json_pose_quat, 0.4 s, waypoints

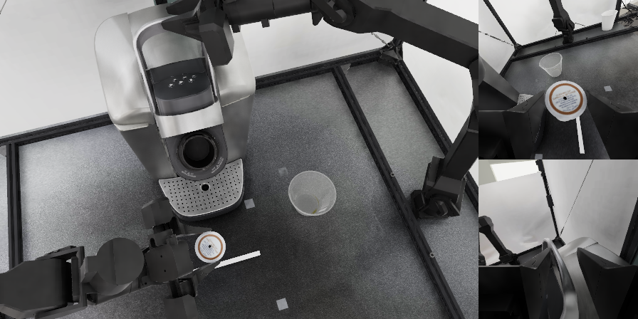R 279 -15 408, 28 93 -25, 92 -33 -21, 34. L 6 20 173, 14 -87 -47, -96 -1 -27, 49. Camera -145 11 813, 41 -12 -90, -28 -96 0
{"right": {"position": [0.279, -0.015, 0.408], "rotation": [0.416, -0.682, -0.400, -0.449], "gripper": 0.034}, "left": {"position": [0.006, 0.020, 0.173], "rotation": [0.270, 0.558, -0.650, 0.438], "gripper": 0.049}}

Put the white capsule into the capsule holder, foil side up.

{"left": {"position": [0.043, 0.000, 0.284], "rotation": [0.176, 0.537, -0.644, 0.516], "gripper": 0.044}}
